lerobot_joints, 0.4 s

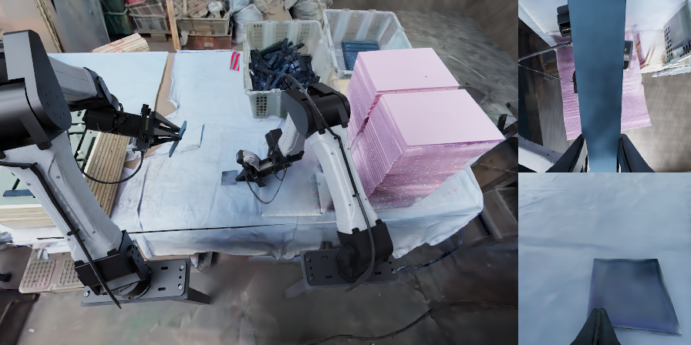R joints 16 157 71 13 -58 -63, 335 12 28, -8 85 -51, 99 2 -11, 0. L joints 15 122 75 -62 61 -60, 350 172 262, 8 -89 -46, 99 2 14, 21. Camera -74 0 768, 50 -7 -86, -7 -100 4
{"right_j1.pos": 16.0, "right_j2.pos": 156.6, "right_j3.pos": 70.7, "right_j4.pos": 13.3, "right_j5.pos": -57.5, "right_j6.pos": -62.5, "right_grip.pos": 0, "left_j1.pos": 15.2, "left_j2.pos": 121.8, "left_j3.pos": 75.4, "left_j4.pos": -62.3, "left_j5.pos": 61.5, "left_j6.pos": -59.8, "left_grip.pos": 22}

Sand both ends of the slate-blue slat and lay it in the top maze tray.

{"right_j1.pos": 10.2, "right_j2.pos": 143.4, "right_j3.pos": 66.4, "right_j4.pos": 1.1, "right_j5.pos": -58.2, "right_j6.pos": -72.3, "right_grip.pos": 81, "left_j1.pos": 21.9, "left_j2.pos": 115.1, "left_j3.pos": 80.0, "left_j4.pos": -68.3, "left_j5.pos": 46.9, "left_j6.pos": -56.3, "left_grip.pos": 0}
